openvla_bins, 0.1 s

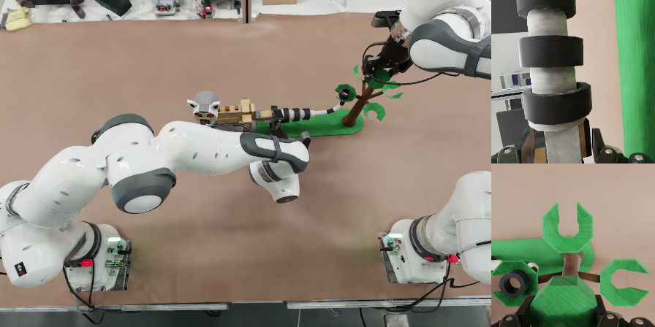R 406 -262 895, -1 33 94, 100 -8 4, 59. L 99 -182 1073, -10 -82 57, -5 57 82, 57. Camera 1032, -1 -35 -94

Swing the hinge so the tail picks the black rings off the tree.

128 128 128 128 128 128 54 128 128 128 128 128 128 166
